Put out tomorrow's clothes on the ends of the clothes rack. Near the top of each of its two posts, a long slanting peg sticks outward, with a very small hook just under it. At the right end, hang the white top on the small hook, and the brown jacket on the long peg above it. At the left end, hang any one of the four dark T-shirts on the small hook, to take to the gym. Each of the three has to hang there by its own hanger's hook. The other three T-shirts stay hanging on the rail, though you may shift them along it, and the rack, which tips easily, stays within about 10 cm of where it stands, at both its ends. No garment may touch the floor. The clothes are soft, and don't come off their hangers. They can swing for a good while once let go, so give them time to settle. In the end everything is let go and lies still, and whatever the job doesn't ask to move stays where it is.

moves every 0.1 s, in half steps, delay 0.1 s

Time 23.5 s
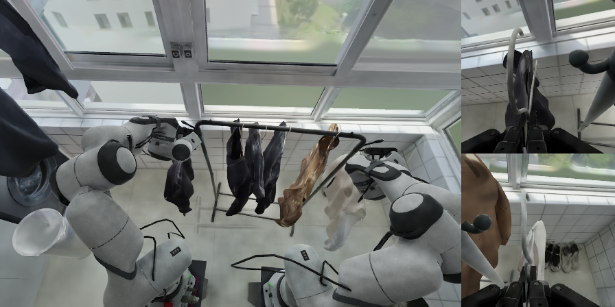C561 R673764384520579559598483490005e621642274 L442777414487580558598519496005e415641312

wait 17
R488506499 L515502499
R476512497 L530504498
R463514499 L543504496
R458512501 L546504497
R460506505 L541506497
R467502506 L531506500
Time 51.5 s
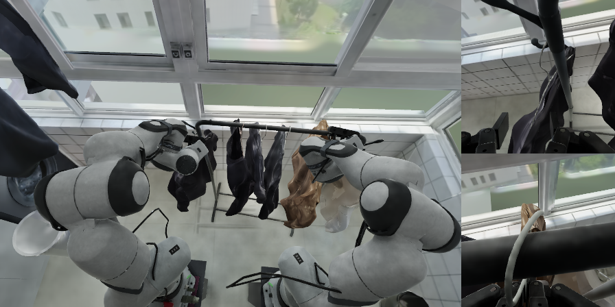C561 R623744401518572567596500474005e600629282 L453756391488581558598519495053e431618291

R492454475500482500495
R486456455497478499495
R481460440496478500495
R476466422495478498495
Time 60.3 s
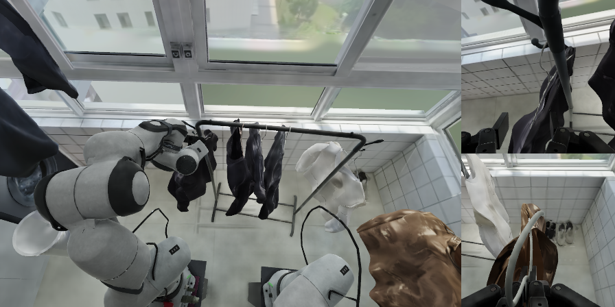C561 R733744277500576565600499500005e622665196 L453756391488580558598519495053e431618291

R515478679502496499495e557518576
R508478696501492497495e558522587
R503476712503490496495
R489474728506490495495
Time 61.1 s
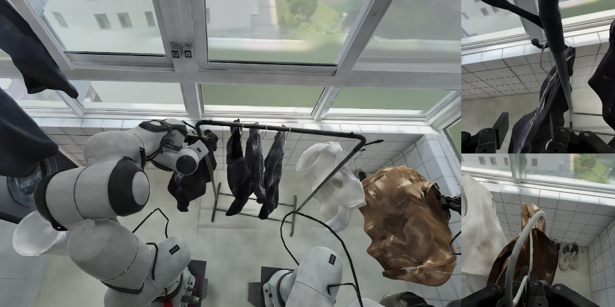C561 R728744338496576565599494513005e638671223 L453756391487580558598519495053e431618291

R407474678503494489495
R391474652503494489495e501478547
R377474633503496489495e497468533
R374474609503498492495
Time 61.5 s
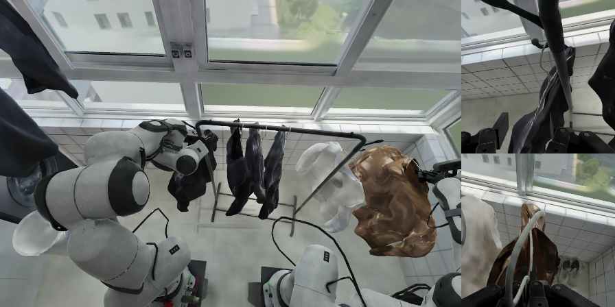C561 R716745366496575566598489518005e640671236 L453756391488580558598519495053e431618291

R373470594503500492495
R383468575503500492495
R391468560500502491495
R401468548500502491495
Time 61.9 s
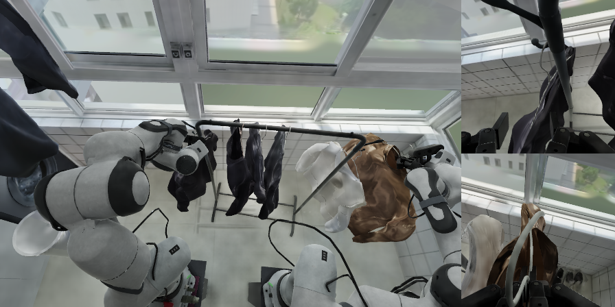C561 R699745382496573569597486520005e640670241 L453756391488580558598519495053e431618291

R406470544497504490495
R419470535497504490495
R429470527498504492495
R453470513496504493495
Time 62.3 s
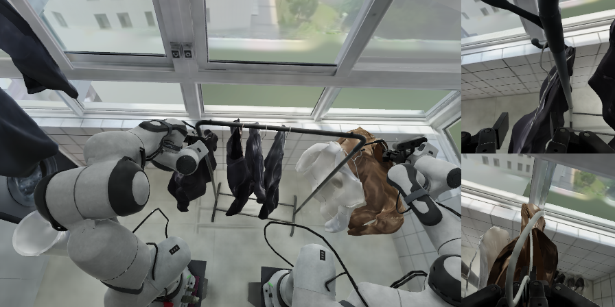C561 R687745390498572569597484520005e639666245 L453756391487580558598519495053e431618291

R471470501497504495495
R486472494497504495495
R489472492500504496495
R488472495
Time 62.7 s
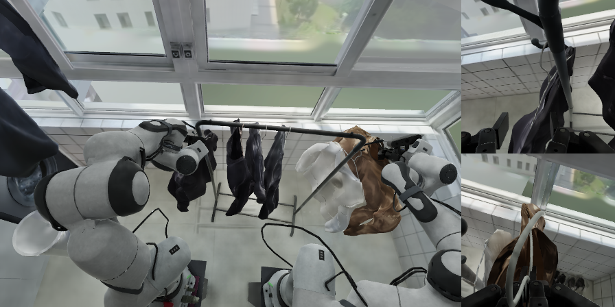C561 R683744392499573568596483520005e638663247 L453756391487580558598519495053e431618291

R487472496
R487474496
R490480494
R496486493
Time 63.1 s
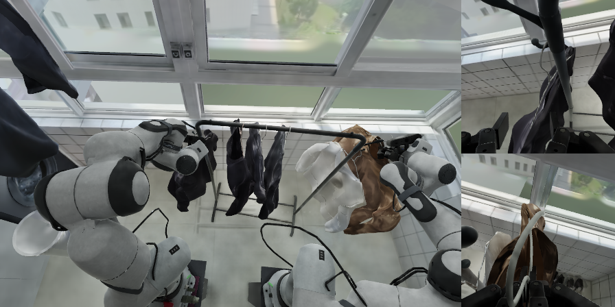C561 R682742392500572569596482519005e638661247 L453756391487580558598519495053e431618291

R501494493
hold
hold
R500504504
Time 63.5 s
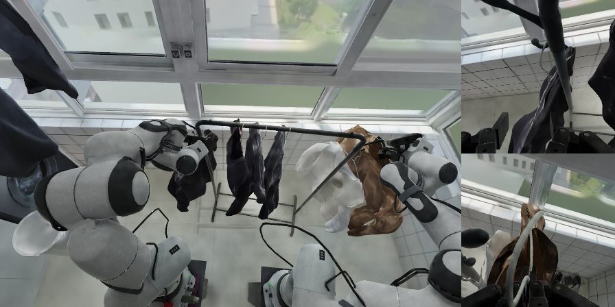C561 R682741390501573568596481519005e637658246 L453756391487580558598519495053e431618291

R499502507
R500502509
R502500508
R502500508
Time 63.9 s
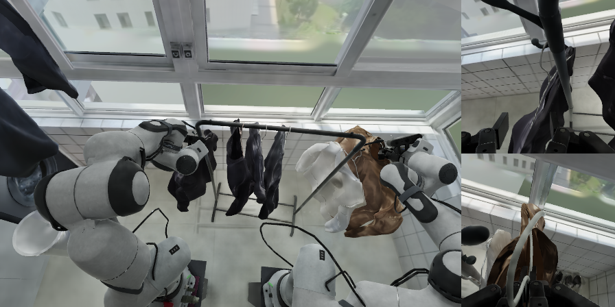C561 R682741390501573568596481519005e637658246 L453756391487580558598519495053e431618291

R502500508
R502500508
R502500508
R502500508
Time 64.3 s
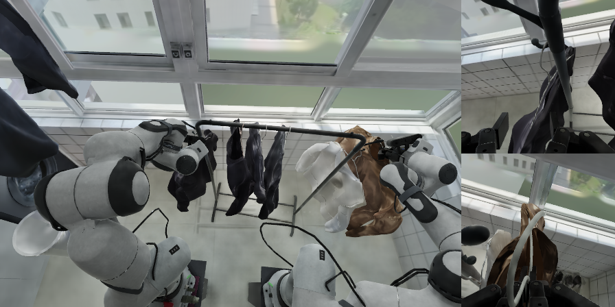C561 R682741390501573568596481519005e637658246 L453756391487580558598519495053e431618291

R504498507
R503498505
R505498504
hold
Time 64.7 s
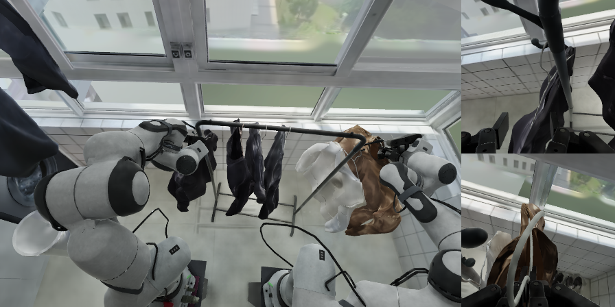C561 R682741391501573569597482518005e637659246 L453756391487580558598519495053e431618291

hold
hold
hold
hold
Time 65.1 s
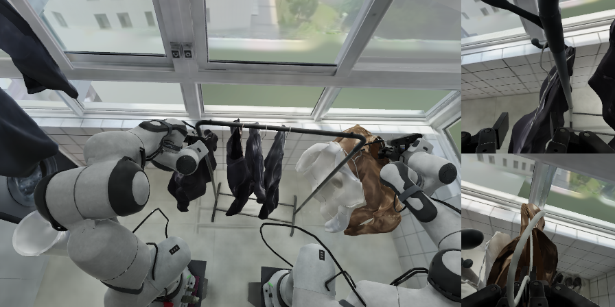C561 R682741391501573569596481518005e637659246 L453756391487580558598519495053e431618291

hold
hold
hold
hold
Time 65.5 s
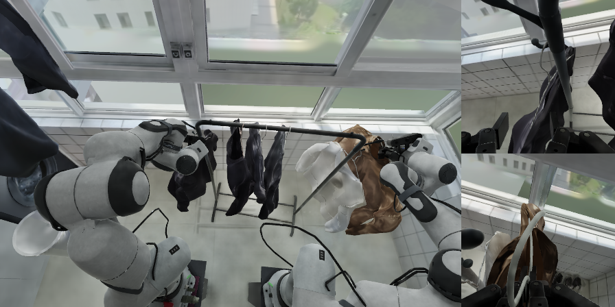C561 R682741391501573569596481519005e637659246 L453756391487580558598519495053e431618291

hold
hold
hold
hold
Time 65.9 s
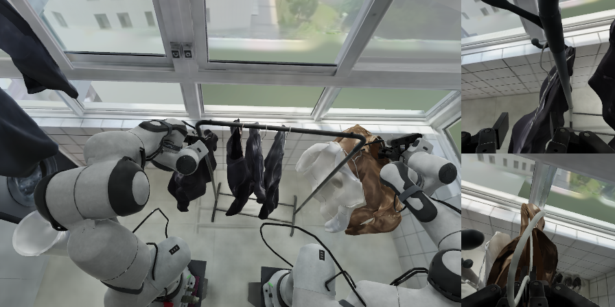C561 R682741391501573569596481519005e637659246 L453756391487580558598519495053e431618291

hold
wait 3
R485502501
R473506505499500498495
R461506507500500496495
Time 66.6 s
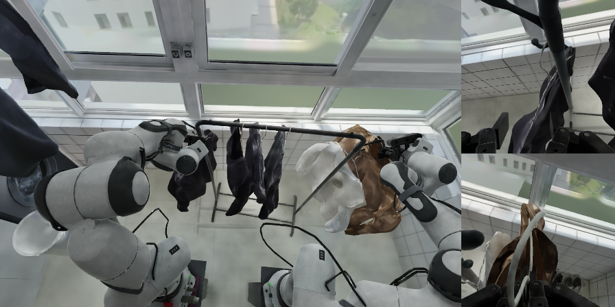C561 R682741391501573569596481519005e637659246 L453756391488580558598519495053e431618291

R456506507499500494495
R462504504501504493495
R471504497498506492495
R479504490497506490495
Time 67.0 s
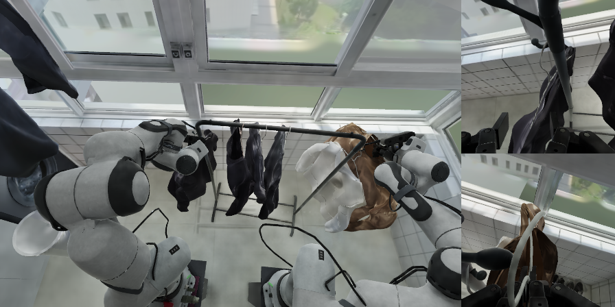C561 R676742394500571570596480521005e637659248 L453756391488580558598519495053e431618291

R484502486497506490495
R485500483496506488495
R485498483497506490495
R489498483495506491495
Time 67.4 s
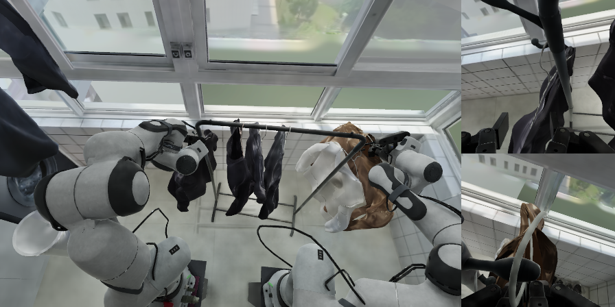C561 R673742395501571571595477521005e636657249 L453756391488580558598519495053e431618291

R494496483496506493495
R500496482496506493495
R504496482496506493495
R504498482497506495495
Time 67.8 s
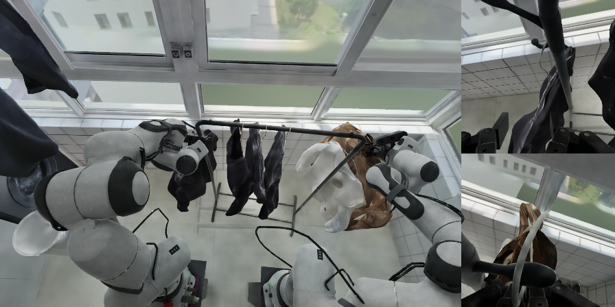C561 R671742395502571571595476521005e635655250 L453756391488580558598519495053e431618291

R503498485497508495495
R502498486495506496495
R502496490496504497495
R502492495
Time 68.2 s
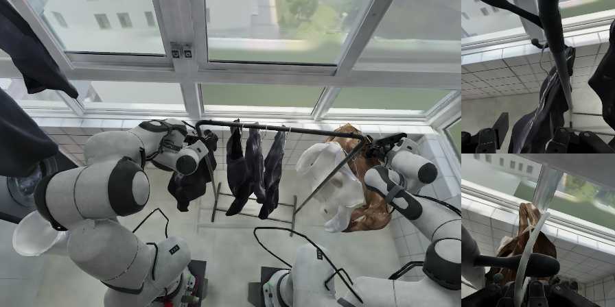C561 R671743394505571570595475519005e634653251 L453756391488580558598519495053e431618291

R504494498
R504498498
hold
R501504502
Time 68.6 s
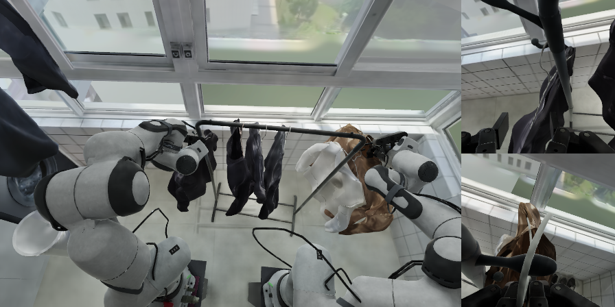C561 R672741393506572569595474518005e633650251 L453756391488580558598519495053e431618291

R499504503
R499502503
R498502505
R498502505
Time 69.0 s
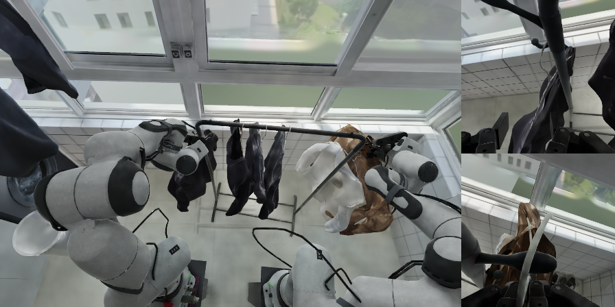C561 R672742393507572569595474518005e633650251 L453756391488580558598519495053e431618291

R500502504
R500502504
R500502504
hold
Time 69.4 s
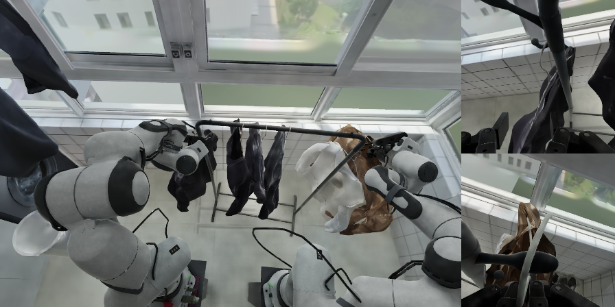C561 R672742393506572569595475518005e633651251 L453756391488580558598519495053e431618291

R502498504
R502496504
R504494503
R504494503
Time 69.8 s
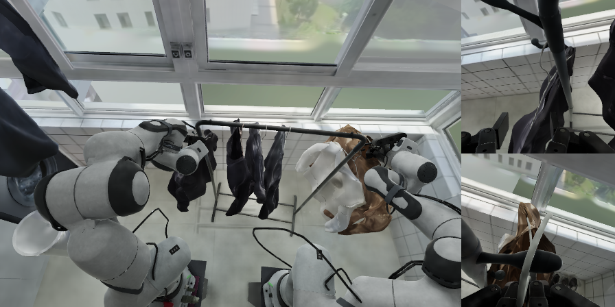C561 R671743393506572569595475518005e633651251 L453756391488580558598519495053e431618291

R504494503
hold
hold
hold
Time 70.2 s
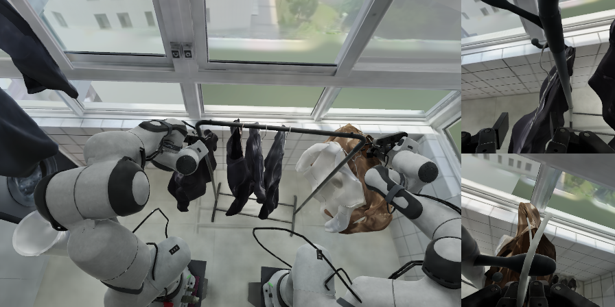C561 R672742393506572569595475518005e633651251 L453756391488580558598519495053e431618291

hold
hold
hold
hold
hold
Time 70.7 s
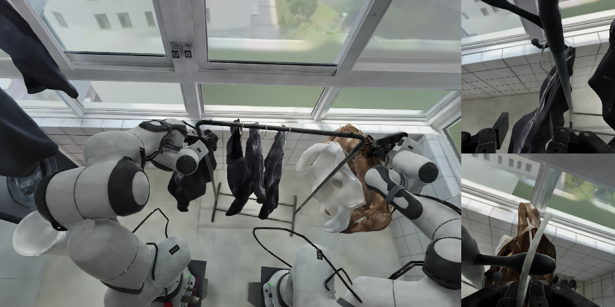C561 R672742393506572570595475518005e633652251 L453756391488580558598519495053e431618291

hold
hold
hold
hold
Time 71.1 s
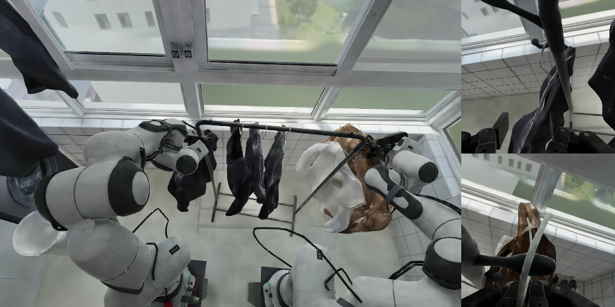C561 R672742393506572570595475518005e633652251 L453756391488580558598519495053e431618291

hold
hold
hold
hold
hold
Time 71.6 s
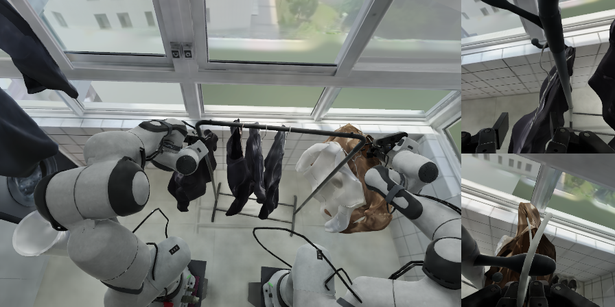C561 R672742393506572569595475518005e633652251 L453756391488580558598519495053e431618291

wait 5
R496500493
R495500487
R495500487
R494500488
R491506491
R489512492
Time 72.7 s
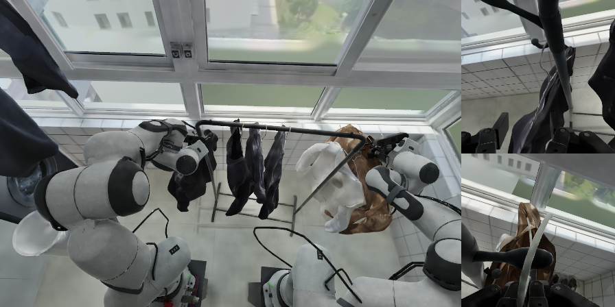C561 R672742392506572569595475518005e633652250 L453756391488580558598519495053e431618291

R490516494
R494518496
R498518496
R501518497
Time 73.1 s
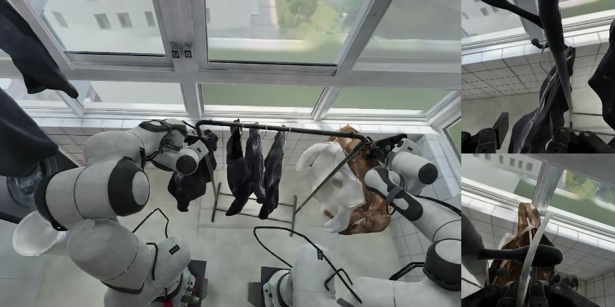C561 R671743392505572569595476519005e633652250 L453756391488580558598519495053e431618291

R500514500501500497514
R498510501503500496512
R499508503503500496511
R500512500
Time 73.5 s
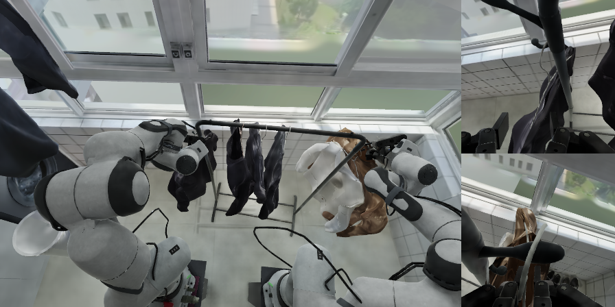C561 R671743392505572569595476519016e633652250 L453756391488580558598519495053e431618291

R503514496
R504514495
R505514493
R505514493
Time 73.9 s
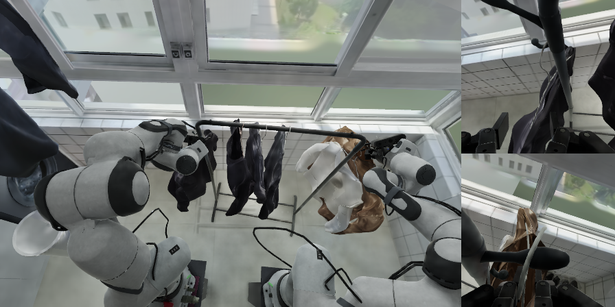C561 R670743392505571570595475518017e633652251 L453756391488580558598519495053e431618291

R505510493
R505506493
R504504495
R504502495
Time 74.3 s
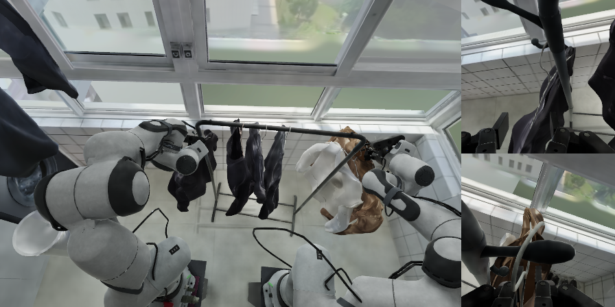C561 R671745392506571570595474519017e633652251 L453756391488580558598519495053e431618291

R504500498
hold
hold
hold
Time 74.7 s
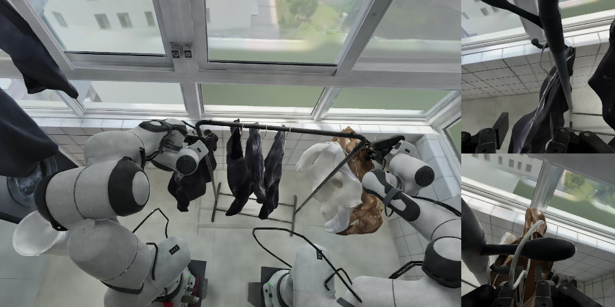C561 R671745392506571570595474518017e633652251 L453756391488580558598519495053e431618291

hold
hold
hold
hold
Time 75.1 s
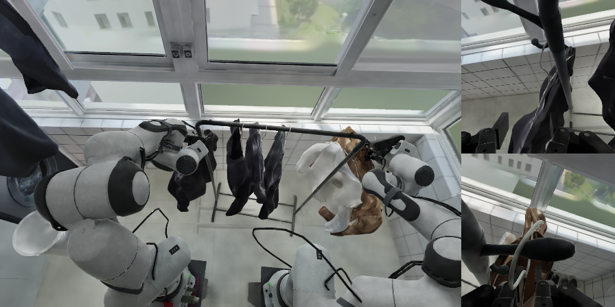C561 R671745392506572570595474518017e633652251 L453756391488580558598519495053e431618291

hold
hold
R501484484
R501470470
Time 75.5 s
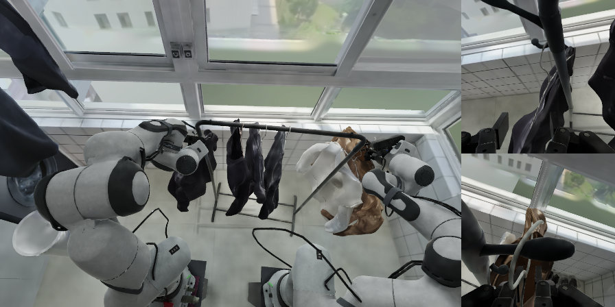C561 R671745392506572570595474518017e633651251 L453756391488580558598519495053e431618291

R498446447
R495426428
R493416412500498500536
R493414403500498500536
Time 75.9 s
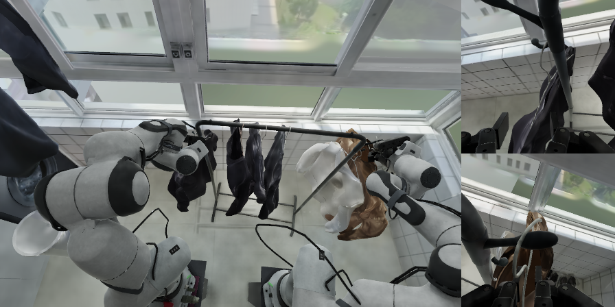C561 R672739387507572569595475517018e632649245 L453756391487580558598519495053e431618291

R498414391500496500534
R487422387498494501525
R475438407500492504516
R467450427502490504507
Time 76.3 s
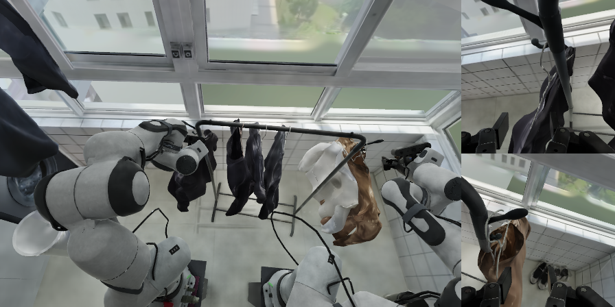C561 R678727370510572568595473514050e627643229 L453756391488580558598519495053e431618291

R459470463503488505500
R454480490505488504500
R454486508505488504500
R458488515507490505500
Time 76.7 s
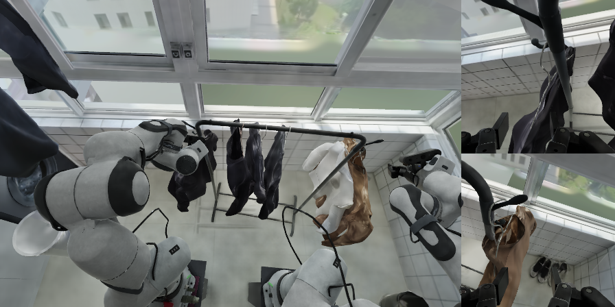C561 R679723362511573567595473515054e623642221 L453756391488580558598519495053e431618291

R462488513506490504500
R465486511506490504500
R471486510506492504500
R480490506505494502500
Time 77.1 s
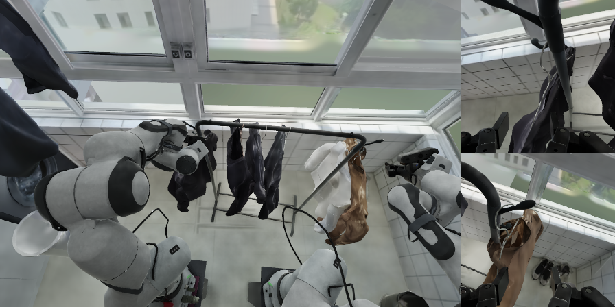C561 R676722363508573568595473517054e623642220 L453756391488580558598519495053e431618291

R491496500
hold
hold
hold
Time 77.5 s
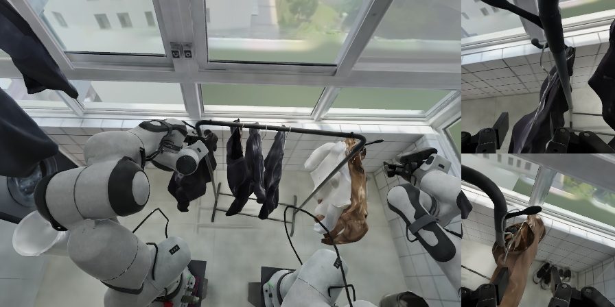C561 R674722363506572569595474519054e623642219 L453756391488580558598519495053e431618291

hold
hold
hold
hold
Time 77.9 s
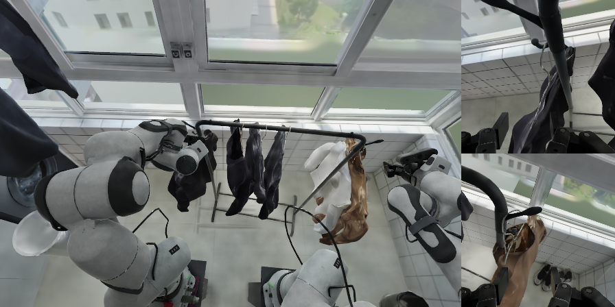C561 R674722363506571570595474519054e623643218 L453756391488580558598519495053e431618291

hold
hold
hold
hold
